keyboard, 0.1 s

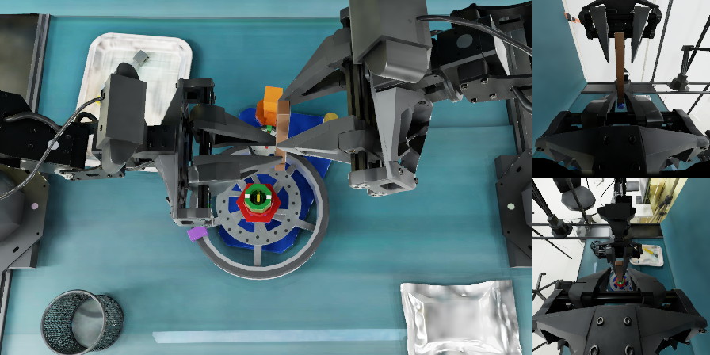R 18 387 165, -80 59 0, 0 0 100, 37. L 2 461 165, 100 0 1, 1 0 -100, 13. Camera 775, -1 96 28, 100 1 0

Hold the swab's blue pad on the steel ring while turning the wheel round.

R> a1 f3 x1 L> x13
